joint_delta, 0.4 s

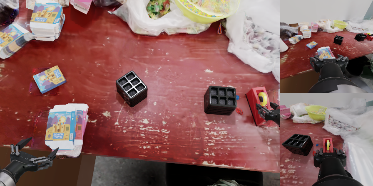R joints -63 36 16 78 44 -24 -15, 572 -467 52, 75 15 -64, 20 -98 1, 52. L joints 130 -71 -73 -135 -29 31 31, 293 343 181, 77 -22 -60, -26 -97 2, 102. Camera 101 5 1010, 44 4 -90, 10 -100 0

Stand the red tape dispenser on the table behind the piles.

R491462552596557401539488
